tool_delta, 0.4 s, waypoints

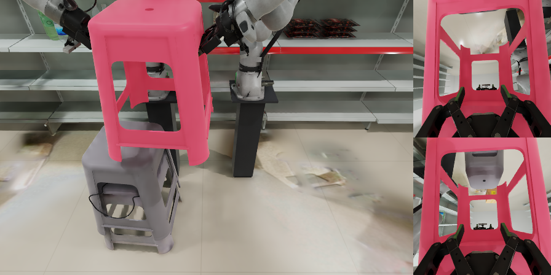R -42 316 835, -78 62 8, -8 3 -100, 86. L -310 313 850, 79 60 -12, 13 1 99, 86. Camera 1349, 0 64 77, 100 0 0

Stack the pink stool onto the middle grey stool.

R395518602500495504500 L554484408495496498500
